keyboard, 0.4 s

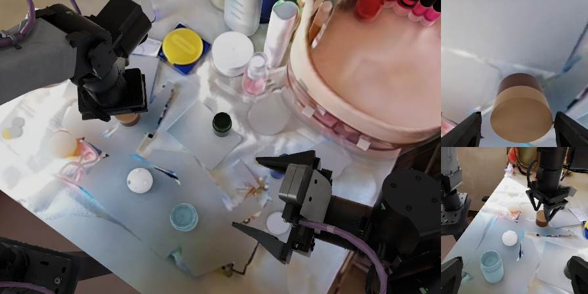R 45 504 69, -90 27 34, 36 2 93, 86. L -177 658 245, -1 100 0, 99 1 14, 56. Camera 704, 0 97 26, 100 0 0

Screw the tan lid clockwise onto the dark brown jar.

L> a1 r1 w1 x56
